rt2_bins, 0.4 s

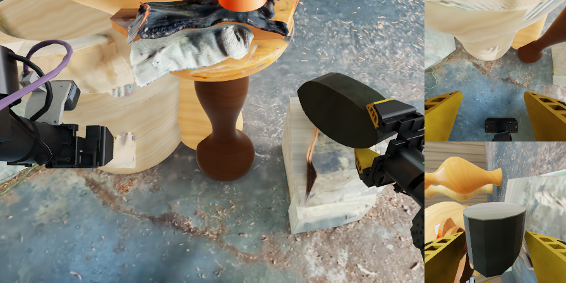R 354 -228 276, 92 31 -23, -23 -6 -97, 90. L 280 279 322, 49 0 -87, 1 -100 0, 93. Camera 12 8 721, 58 8 -81, 5 -100 -7

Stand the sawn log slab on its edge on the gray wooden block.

0 128 128 128 128 127 128 115 128 128 128 128 128 128 0
